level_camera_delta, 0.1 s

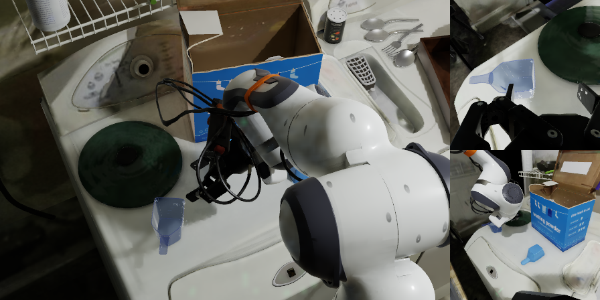R -72 1090 676, -74 67 -9, 7 21 97, 87. Camera 1193, 0 82 57, 100 0 0

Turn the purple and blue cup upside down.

R502496489502500499500
